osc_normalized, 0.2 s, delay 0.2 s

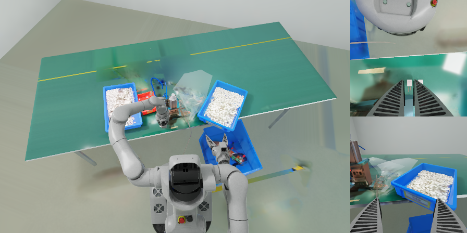R 332 -256 172, 92 1 -38, 2 -100 2, 119. L 513 113 23, 7 0 -100, -10 99 -1, 20. Camera -187 48 1417, 48 -2 -87, -5 -100 -1

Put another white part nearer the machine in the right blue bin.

[0.000, 0.000, 0.000, 0.000, 0.000, 0.000, -0.98, 0.003, -0.001, -0.009, 0.000, 0.000, 0.000, 0.66]
